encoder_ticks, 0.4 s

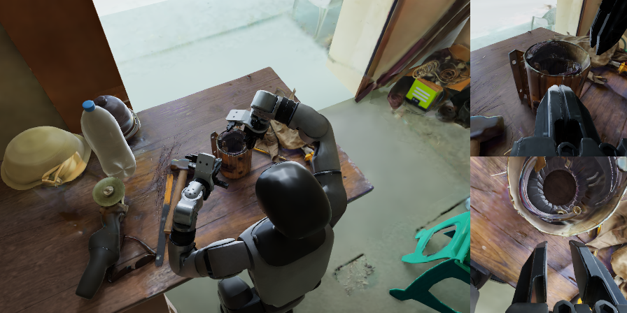R joints -118 -41 83 32 83 91 30, 324 -86 165, 10 14 -99, 68 -73 -3, 21. L joints -33 32 1 -38 -52 67 -8, 308 28 162, 63 -73 -26, -75 -66 2, 0. Camera -216 217 973, 52 -24 -82, -42 -91 0
704,1578,2987,2410,2987,3081,2391,21,1668,2415,2054,1616,1459,2811,1957,0

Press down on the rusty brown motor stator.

634,1667,3144,2526,2965,3032,2529,20,1640,2403,2023,1647,1484,2785,1952,0
